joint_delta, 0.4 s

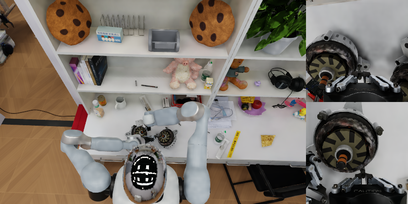R joints 40 86 -107 89 63 -33 -16, 503 47 74, 26 11 -96, 91 30 28, 10. L joints 2 -46 76 -116 66 10 38, 435 -24 67, 54 -49 -68, 19 87 -46, 13. Camera -143 -26 1368, 57 2 -82, 5 -100 1

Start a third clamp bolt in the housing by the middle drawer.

R500500500500500500500490 L507487502516504505496487
